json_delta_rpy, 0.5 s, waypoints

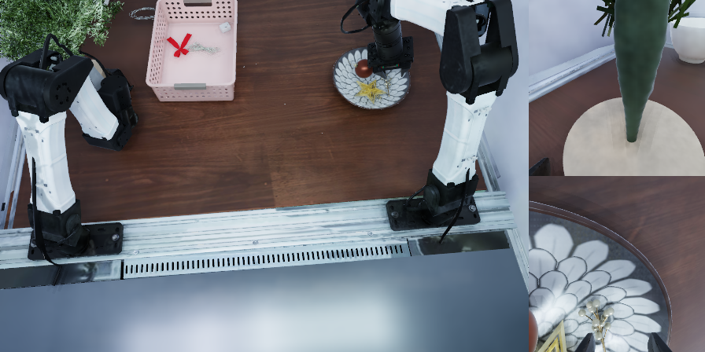R 359 -373 52, -2 -36 -93, -19 -92 36, 36. L 422 401 24, 79 59 -18, 59 -80 -1, 94. Camera -231 -8 843, 39 -2 -92, -8 -100 -1

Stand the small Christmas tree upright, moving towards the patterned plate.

{"right": {"position": {"x": -14.2, "y": -9.0, "z": 57.6}, "rotation": {"roll": 0.4, "pitch": -0.6, "yaw": 0.8}}, "left": {"position": {"x": 4.5, "y": -5.9, "z": -1.7}, "rotation": {"roll": 0.4, "pitch": 0.5, "yaw": -3.1}}}
